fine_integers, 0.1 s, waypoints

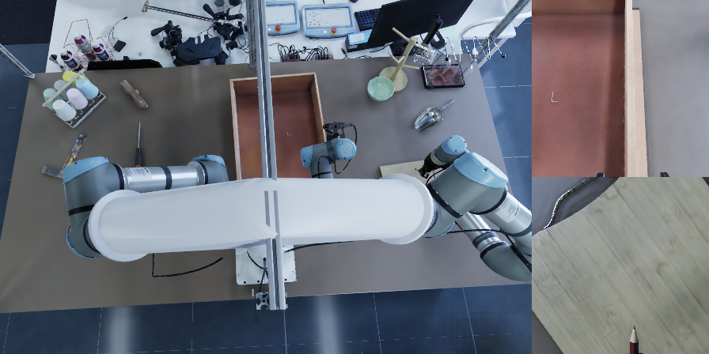R 316 -753 72, -1 -1 -100, -86 52 0, 6. L 429 -307 179, 44 2 -90, 4 -100 -1, 51. Camera -170 -5 1633, 31 -1 -95, -6 -100 0
31604,-75326,7165,15412,-27276,32,649,42852,-30680,17877,-30453,-573,-7090,5070

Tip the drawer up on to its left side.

31607,-75279,7125,15470,-27292,46,24,43877,-30905,15513,-30531,-562,-7056,5015
